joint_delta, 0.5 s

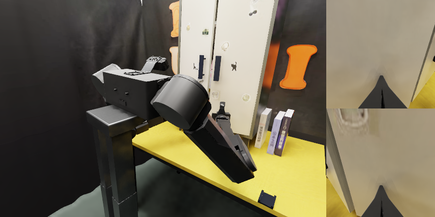R joints -38 16 47 -75 -36 -2 4, 719 -4 253, 81 58 0, 58 -81 0, 0. L joints 22 -19 -20 87 25 -1 -12, 696 158 255, 94 -34 0, -34 -94 1, 0. Torso joints 40. Base. Camera -249 -508 663, 65 68 -34, 72 -69 0

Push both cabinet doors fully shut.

R483477494549507507488500 L529512495457493498510500 B500500500
